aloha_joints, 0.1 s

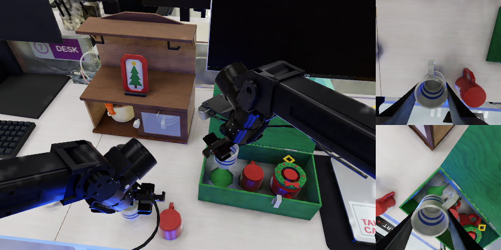R joints 34 114 103 -63 -2 -8, 365 -52 128, 20 18 -96, 67 -74 0, 54. L joints -39 81 50 -45 -11 -41, 236 156 66, 31 1 -95, 7 -100 1, 54. Camera -17 -6 607, 68 8 -72, 12 -99 0
[-0.679, 1.420, 0.875, -0.784, -0.195, -0.722, 0.61, 0.596, 1.988, 1.789, -1.099, -0.027, -0.143, 0.61]

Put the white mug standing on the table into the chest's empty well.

[-0.681, 1.431, 0.852, -0.750, -0.200, -0.722, 0.49, 0.597, 1.989, 1.747, -1.053, -0.026, -0.141, 0.49]
